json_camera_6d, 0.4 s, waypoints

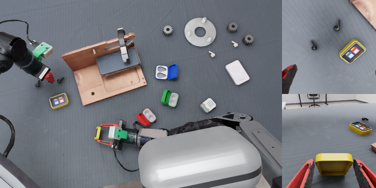R -151 147 958, -97 -9 23, 15 -96 24, 47. L -359 -71 916, 0 24 97, 86 50 -12, 98. Camera 1024, 0 -25 -97
{"right": {"position": [-0.151, 0.147, 0.958], "rotation": [-0.202, -0.263, -0.943, 0.147, -0.960, 0.237], "gripper": 0.047}, "left": {"position": [-0.359, -0.071, 0.916], "rotation": [0.512, -0.833, 0.210, 0.859, 0.496, -0.125], "gripper": 0.098}}

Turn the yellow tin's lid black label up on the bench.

{"right": {"position": [-0.142, 0.152, 0.965], "rotation": [-0.205, -0.273, -0.940, 0.150, -0.958, 0.245], "gripper": 0.045}, "left": {"position": [-0.359, -0.070, 0.916], "rotation": [0.512, -0.833, 0.211, 0.859, 0.496, -0.125], "gripper": 0.099}}
